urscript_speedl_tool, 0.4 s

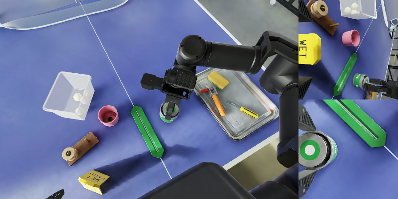R 95 683 284, 0 100 -1, 30 1 95, 83. L -223 619 -43, 26 55 79, 95 0 -31, 105. Camera 756, 0 90 43, 100 0 0

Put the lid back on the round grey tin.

speedl(in_tool([0.000, -0.002, -0.021, 0.00, 0.00, 0.00]), a=5) # right
rq_move(57) # right
speedl(in_tool([0.000, 0.000, 0.000, 0.00, 0.00, 0.00]), a=5) # left
rq_move(9) # left
